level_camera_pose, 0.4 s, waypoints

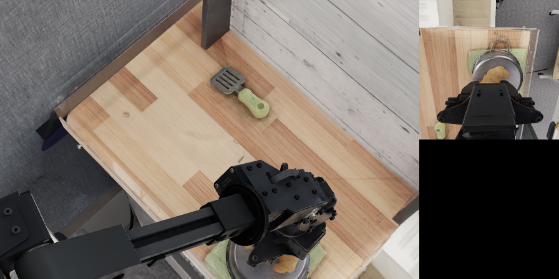R 76 691 154, 0 100 0, -70 0 -72, 31. Camera 756, 0 93 36, 100 0 0
R519673288500600500430500428031

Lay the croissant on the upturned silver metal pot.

R519676288501600500430500429025
